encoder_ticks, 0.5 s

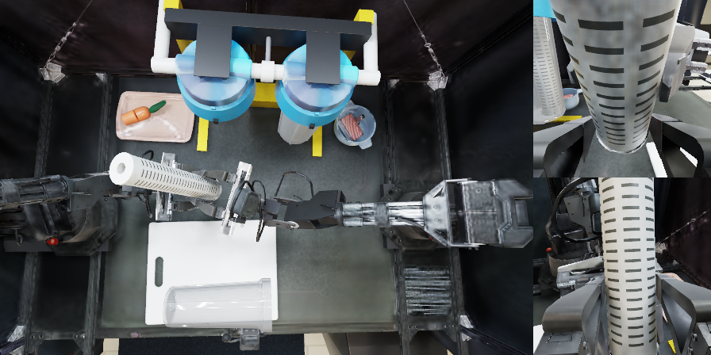R joints 0 15 21 -152 36 153, 63 121 243, 28 96 -6, 96 -28 9, 48. L joints 25 -5 68 -148 63 166, 60 96 189, -7 -100 -5, -100 7 -1, 50. Camera -7 0 856, 14 -5 -99, -1 -100 5
2044,2219,2287,320,2458,3785,48,2330,1987,2820,364,2766,3938,50

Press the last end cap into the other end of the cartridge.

2045,2226,2290,322,2457,3786,30,2330,1986,2821,364,2767,3939,61
